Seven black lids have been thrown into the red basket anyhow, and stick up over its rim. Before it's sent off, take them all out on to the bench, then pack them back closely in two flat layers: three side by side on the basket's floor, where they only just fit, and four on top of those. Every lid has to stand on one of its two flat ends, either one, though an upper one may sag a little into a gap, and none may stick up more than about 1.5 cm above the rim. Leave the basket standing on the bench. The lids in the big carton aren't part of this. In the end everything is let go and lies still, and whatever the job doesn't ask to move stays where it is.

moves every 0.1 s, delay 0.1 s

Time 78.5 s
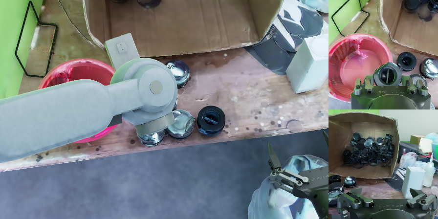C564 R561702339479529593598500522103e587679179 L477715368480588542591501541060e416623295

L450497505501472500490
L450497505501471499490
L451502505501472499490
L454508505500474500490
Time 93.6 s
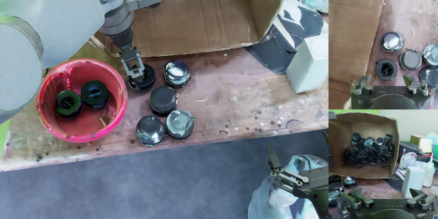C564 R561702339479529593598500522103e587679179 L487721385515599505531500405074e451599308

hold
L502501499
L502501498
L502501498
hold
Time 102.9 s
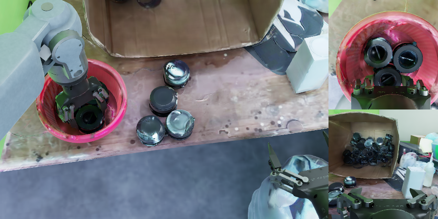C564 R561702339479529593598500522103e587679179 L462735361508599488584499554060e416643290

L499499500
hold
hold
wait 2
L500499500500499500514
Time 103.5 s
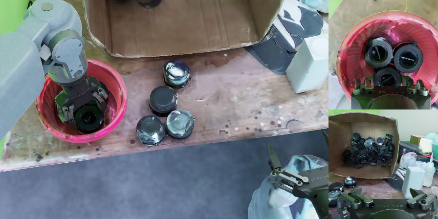C564 R561702339479529593598500522103e587679179 L461735360508599488584500554060e416643290

L500499500500500500509
L500499500501500500505
hold
hold
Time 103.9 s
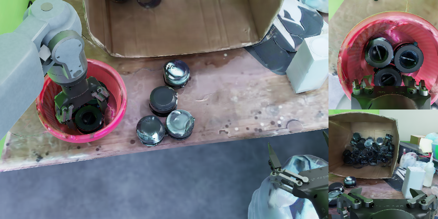C564 R561702339479529593598500522103e587679179 L461735360508599488584500554068e416643290

hold
L501490501504500502500
L500479501508501505500
L509462504513506508500
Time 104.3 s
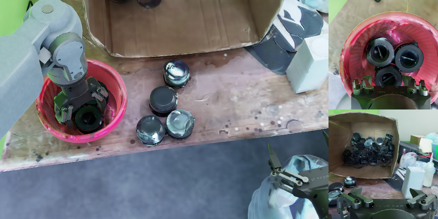C564 R561702339479529593598500522103e587679179 L460733360505600492584500555068e414642289

L518451506516509509500
L539459508510514504500
L551473509504518500500
L557490513504520501514
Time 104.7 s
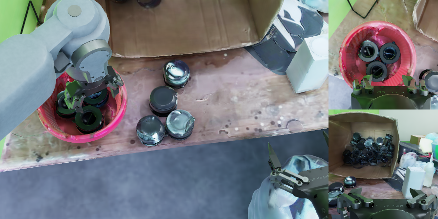C564 R561702339479529593598500522103e587679179 L471717363498600508591498542068e412637289

L554500515506519502514
L551513512509518504510
L545520512511517505500
L534520504508513503500e516495511
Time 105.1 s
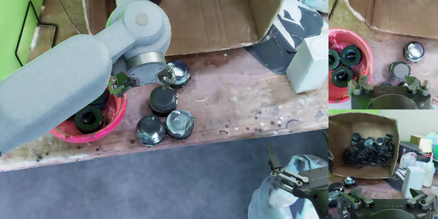C564 R561702339479529593598500522103e587679179 L493718369499598521599498516081e423637297

L523514502505509502500e510488509
L505503505504504503500
L502500501
hold
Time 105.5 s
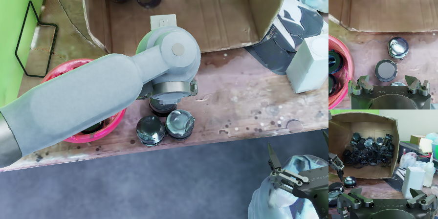C564 R561702339479529593598500522103e587679179 L502723370499596527600500505081e428636299

hold
hold
hold
hold
hold
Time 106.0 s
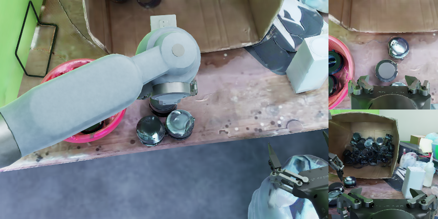C564 R561702339479529593598500522103e587679179 L501723370499596528600500505081e428636299

hold
L499511504500504500500
L499521507499508500500
L498531506499506500500
L499533507
L499527504e509501504
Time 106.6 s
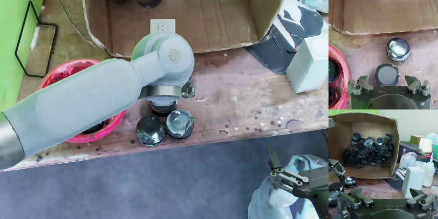C564 R561702339479529593598500522103e587679179 L501730373501596529600500497081e429637299

L500519503e508496505
L499506504
L500502502
L501500501500501500465
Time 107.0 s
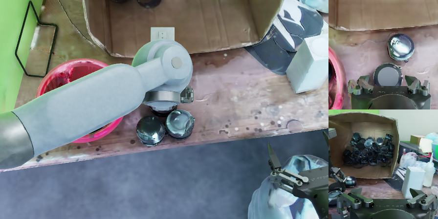C564 R561702339479529593598500522103e587679179 L501737374501596528600500497081e431638300

L501500500500501500465
L501500500499500500474
L501501499499500500486
L501500500500500500486
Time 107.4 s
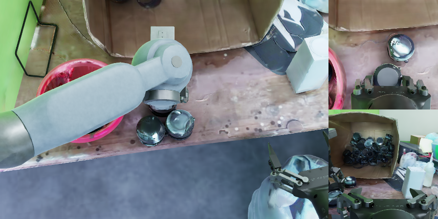C564 R561702339479529593598500522103e587679179 L501737374501596527600500497061e432638301

L501500499500500500486
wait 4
L500486500
L500472500
L488453504501499499490
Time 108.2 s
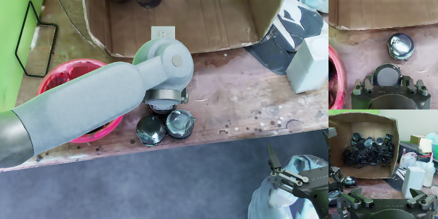C564 R561702339479529593598500522103e587679179 L501734373500596527600500498061e430636300

L477445504501497499490
L458448505501494500490
L452456504501494500490
L441470504501492501490
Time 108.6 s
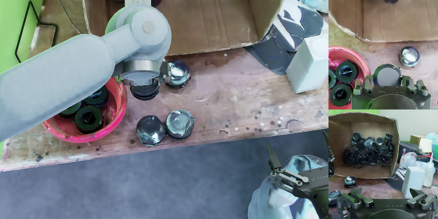C564 R561702339479529593598500522103e587679179 L485713375499596527600500505061e419627296

L439478504501491500490
L438495502500491500490
L438507504500491500490
L455512502500493500490
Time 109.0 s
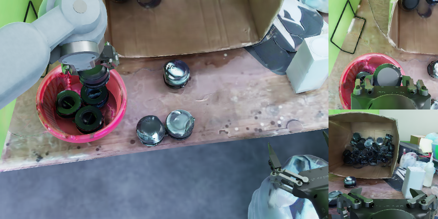C564 R561702339479529593598500522103e587679179 L463709378495596527599500517061e408623290

L468511500500495500490
L487505500
L494502500e499495500
Le501494502
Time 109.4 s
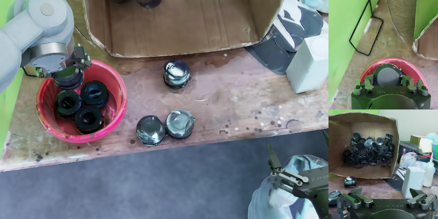C564 R561702339479529593598500522103e587679179 L452712378494596527597500523061e404624286

L500499501
L501498502
L501499501
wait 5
L500507500
L501513499
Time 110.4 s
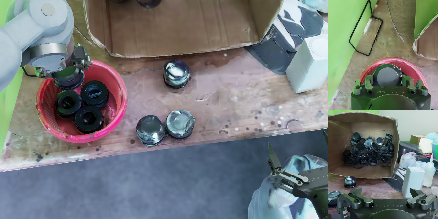C564 R561702339479529593598500522103e587679179 L452712378494596527597500523061e404623286

L500520498
L500523498
L500522498
L500521498
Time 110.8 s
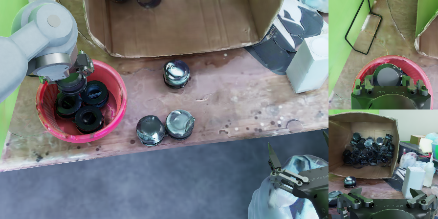C564 R561702339479529593598500522103e587679179 L452719378494596527597499523061e405625286

L500516499e504500504
L499513498e503497504
L498506500
hold
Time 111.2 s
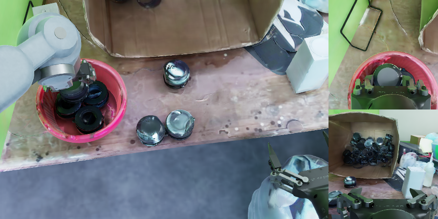C564 R561702339479529593598500522103e587679179 L452726377494596527597500523061e406626287

hold
hold
hold
L500500501500500500514
L500500500500500500508
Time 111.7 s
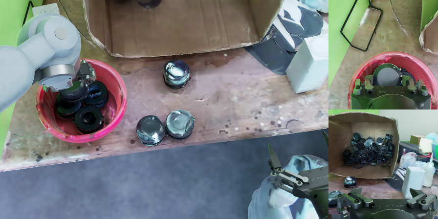C564 R561702339479529593598500522103e587679179 L452726378494596527597500523062e406626287

L500500500500500500505
hold
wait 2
L501487498
L501475496
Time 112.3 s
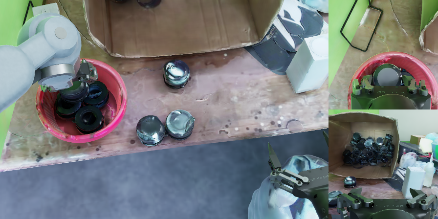C564 R561702339479529593598500522103e587679179 L452725377494596527597500523069e406625287

L510470493500511500500
L520473488500522500500
L525485487500526500500
L524496487500527500500
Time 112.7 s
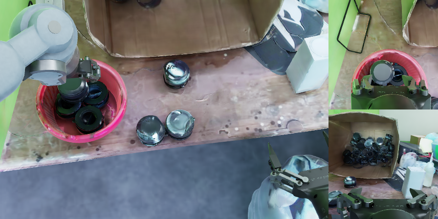C564 R561702339479529593598500522103e587679179 L457715374499596528600500503069e403619285

L523502486499527500500e512435511
L517498488500527502500
L518499489501527502500
L519503486500526501500
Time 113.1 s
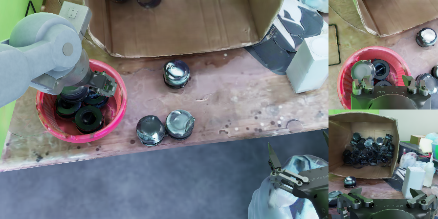C564 R561702339479529593598500522103e587679179 L467715369511596526593500463069e407601288

L521505486499526501513e516479508
L521505487499527501513e517482510
L520505489500527501510
L519506490500525500500
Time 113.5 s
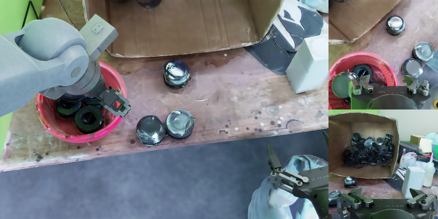C564 R561702339479529593598500522103e587679179 L477717363519596520571500429080e414593291

L521508489499525500500
L521508489500526500500e528486515
L520508490500526500500e530486515
L516508491500525501500
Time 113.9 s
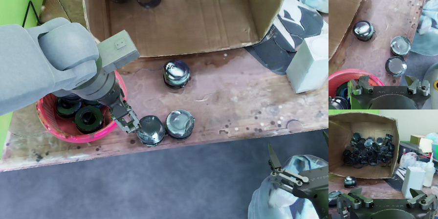C564 R561702339479529593598500522103e587679179 L486720357526596510538500407082e421590296

L512507495500518501500
L509506495500512501500
L504503497500506500500
L501502499
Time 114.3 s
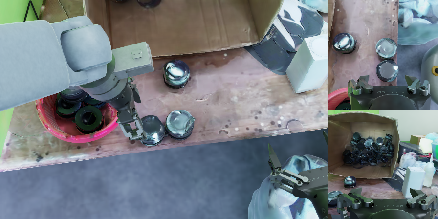C564 R561702339479529593598500522103e587679179 L491722354527596504514500401082e428588299

hold
hold
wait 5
L503511500
L506522501
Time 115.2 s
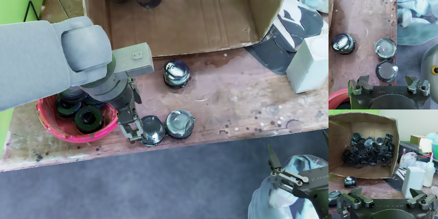C564 R561702339479529593598500522103e587679179 L491723354527596504514500401082e429590300

L509529501
L509530503
L507523503e502523506
L506516502e499519503
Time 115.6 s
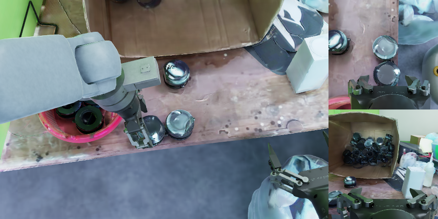C564 R561702339479529593598500522103e587679179 L494734354527596503513500401082e432597303

L503506503
L501501502
L501498503501500500464
L501498503501500500464
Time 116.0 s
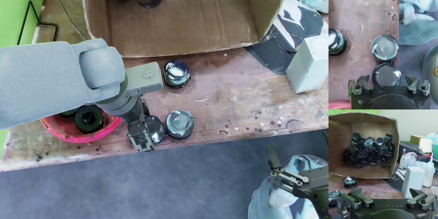C564 R561702339479529593598500522103e587679179 L495737354527596503513499401077e432601303

L501499502500500500474
L501500501500500500486
L501500500500500500486
L501500500500500500486
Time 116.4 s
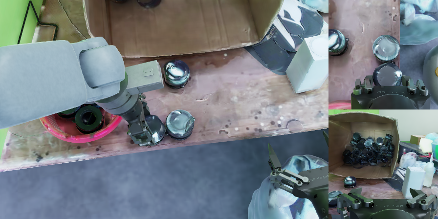C564 R561702339479529593598500522103e587679179 L495737355527596504514500401061e431600303

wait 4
L500488500
L500475500
L493456502500495500490
L486446502500490500490
L475446503501482500490
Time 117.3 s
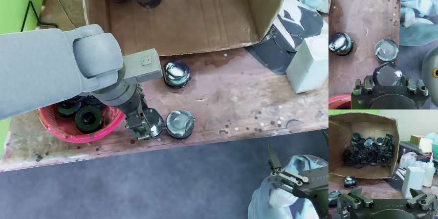C564 R561702339479529593598500522103e587679179 L493725355526596505519499402061e428593300

L469451503501476500490
L464461501500474500490
L466466502500475499490
L465478502500475499490e484481477
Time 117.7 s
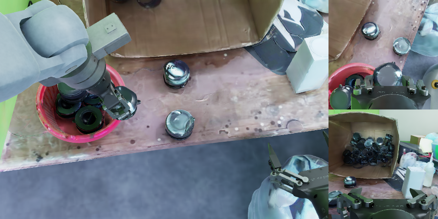C564 R561702339479529593598500522103e587679179 L479707358523596514552500415061e415583289

L464486503501474500490e491482482
L461502502501474501490
L461513501500474501490
L462522500499475500490e498502499
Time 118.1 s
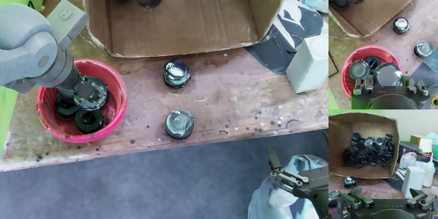C564 R561702339479529593598500522103e587679179 L465703360516596523581500441061e409579282

L465525501499476500490e503500503
L469519503500482501490
L480513503500488501490
L489507501500494500490e505497503
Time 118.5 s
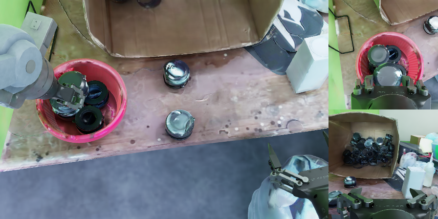C564 R561702339479529593598500522103e587679179 L453711361509596526595500468061e409581283

L496503500e506495503
L498499501
hold
hold
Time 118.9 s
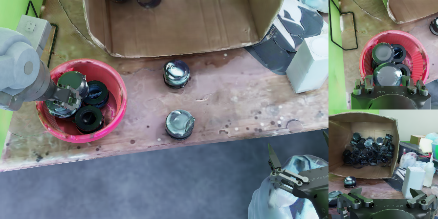C564 R561702339479529593598500522103e587679179 L451713362508596526596500471061e410581284

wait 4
L500507500
L500513500
L500520498
L500522499e511505513
L500522499e512504513
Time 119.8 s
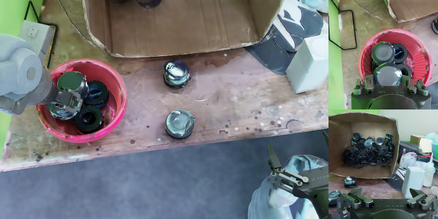C564 R561702339479529593598500522103e587679179 L451718362509596526596499471061e411583286

L499520499
L498520494
L499516496
L501507500
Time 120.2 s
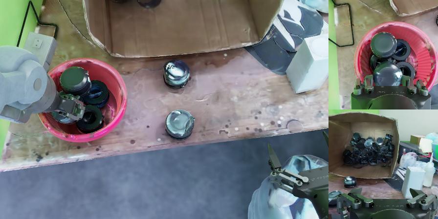C564 R561702339479529593598500522103e587679179 L451725362508596526596500471061e414585289

L501503500
hold
hold
hold
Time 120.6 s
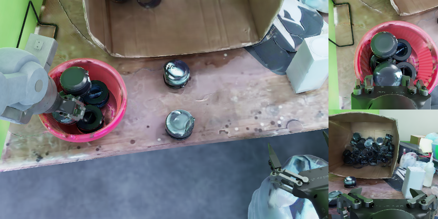C564 R561702339479529593598500522103e587679179 L451726362508596526596500471061e414586290

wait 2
L501501499500500500514
L501501499500500500508
L500500499500500500505
hold
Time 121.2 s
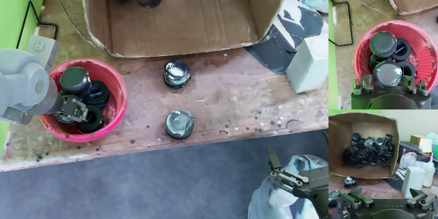C564 R561702339479529593598500522103e587679179 L451726362508596526596500471068e414586290

hold
hold
L499486499
L499473496
L511471496500511501500
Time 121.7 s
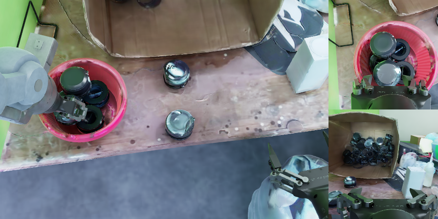C564 R561702339479529593598500522103e587679179 L451723361508596526596500471068e414584289

L524477495499522502500
L532489497499527502500
L533496500499528502500e528489515
L533501500498527502500e533491518
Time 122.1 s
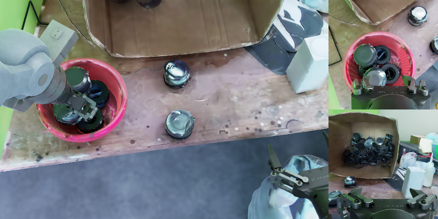C564 R561702339479529593598500522103e587679179 L462715360514596522581502442068e418578288

L530501502499527502500
L529502502499527502500
L530504501499527502500
L531505502499527502514
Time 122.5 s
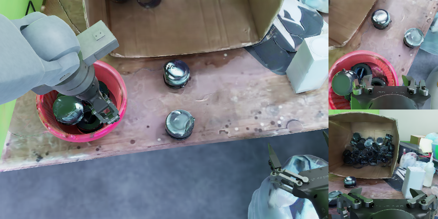C564 R561702339479529593598500522103e587679179 L475715359519597514551503414068e430576295

L531505502499527502514
L532506502499528502510
L532507503499528502500e514520514
L533508503499527501500e509525513
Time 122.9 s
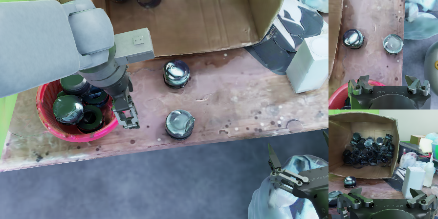C564 R561702339479529593598500522103e587679179 L488717359519598504510502401081e442579300

L534508503499526500500
L533508503499527501500
L532508503499526502500e518525512
L523507503500519502500e506526509
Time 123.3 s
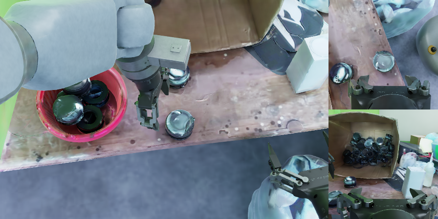C564 R561702339479529593598500522103e587679179 L502721358517598495470501405081e450587305

L520505502500513500500
L509502501499506500500
L503501501e499506501
L498501501e495504500
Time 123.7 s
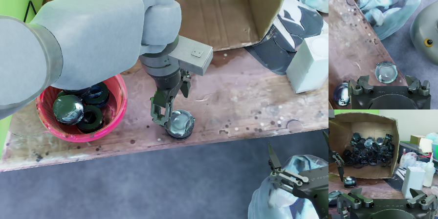C564 R561702339479529593598500522103e587679179 L508722358515598492455500411081e453593307

hold
hold
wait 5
L494498501501494500500
L489496503501488499500
